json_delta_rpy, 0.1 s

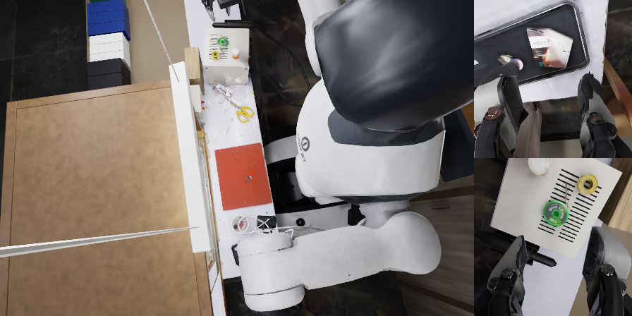R 259 -588 298, -9 38 -92, 97 23 0, 57. L 221 266 61, 0 -1 -100, -98 19 0, 50. Camera 318 149 1094, -4 -24 -97, -99 16 0

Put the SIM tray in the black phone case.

{"left": {"position": {"x": 0.9, "y": -10.1, "z": 1.8}, "rotation": {"roll": -0.1, "pitch": 0.0, "yaw": -1.5}}}
